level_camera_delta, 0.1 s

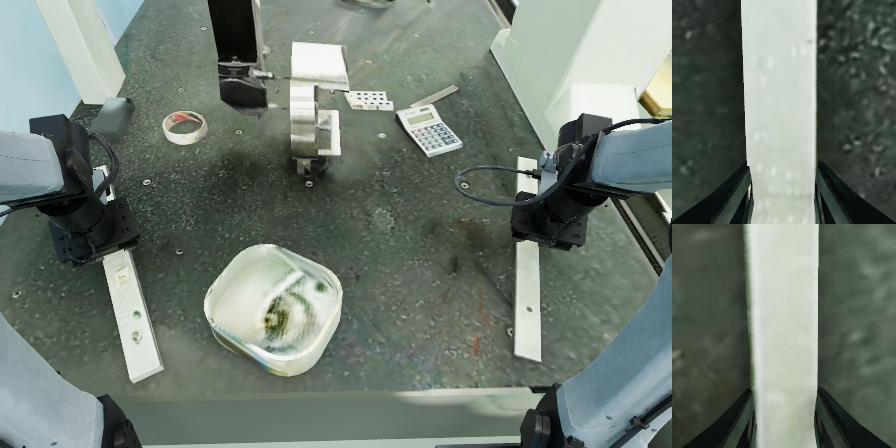R 345 538 425, 9 95 31, 96 0 -29, 38. L -328 535 380, -14 95 28, 88 -1 47, 40. Camera 553, 3 77 64, 100 -4 0

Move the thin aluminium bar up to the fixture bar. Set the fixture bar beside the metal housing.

R500466500500500500462 L501469501500504501460
